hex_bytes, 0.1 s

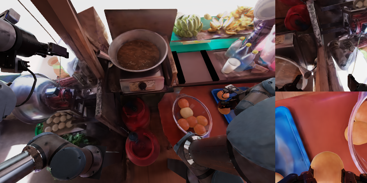R 494 710 240, 0 100 9, -99 -2 14, 48. L -334 329 341, 4 87 49, -99 -1 10, 87. Camera 843, -4 89 46, 100 5 0

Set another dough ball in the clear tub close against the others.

7F88958108227F78C1732800800800800800800000
